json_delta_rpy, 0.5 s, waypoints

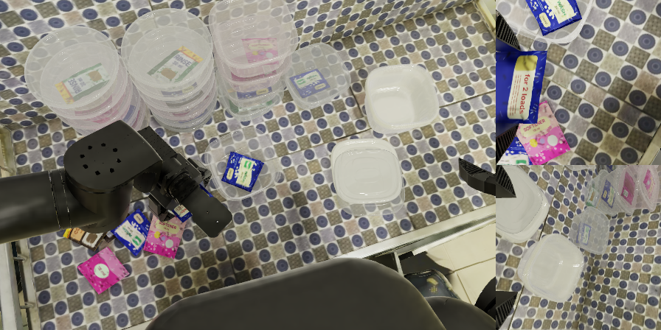R 254 -450 206, 74 29 -61, 37 -93 1, 94. L 342 63 94, 1 -1 -100, -47 88 -2, 77. Camera 138 -1 847, 29 -9 -95, -30 -95 0

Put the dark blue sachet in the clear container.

{"left": {"position": {"x": 44.5, "y": -133.2, "z": 0.3}, "rotation": {"roll": 0.5, "pitch": 0.4, "yaw": 0.1}, "grip": 0.75}}
